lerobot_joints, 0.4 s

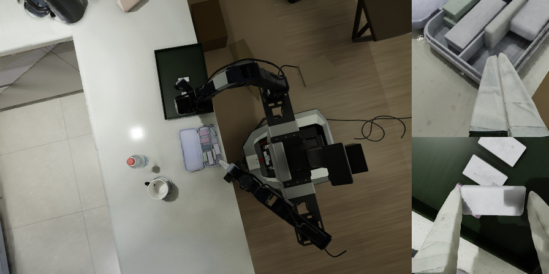R joints 2 123 -75 29 -20 61, 395 -382 65, 19 -32 -93, -88 -48 -1, 50. L joints -51 147 -41 -83 0 3, 315 -57 21, 56 -72 -40, -79 -62 0, 0. Camera 389 -92 1234, -2 -9 -100, -97 23 0
{"right_j1.pos": 1.7, "right_j2.pos": 122.7, "right_j3.pos": -75.2, "right_j4.pos": 29.0, "right_j5.pos": -20.2, "right_j6.pos": 60.8, "right_grip.pos": 51, "left_j1.pos": -51.3, "left_j2.pos": 146.7, "left_j3.pos": -41.3, "left_j4.pos": -83.0, "left_j5.pos": 0.0, "left_j6.pos": 3.1, "left_grip.pos": 0}

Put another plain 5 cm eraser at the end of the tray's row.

{"right_j1.pos": -7.1, "right_j2.pos": 126.3, "right_j3.pos": -83.1, "right_j4.pos": 34.5, "right_j5.pos": -20.5, "right_j6.pos": 65.3, "right_grip.pos": 45, "left_j1.pos": -51.3, "left_j2.pos": 147.2, "left_j3.pos": -40.7, "left_j4.pos": -82.6, "left_j5.pos": -0.1, "left_j6.pos": 3.3, "left_grip.pos": 0}
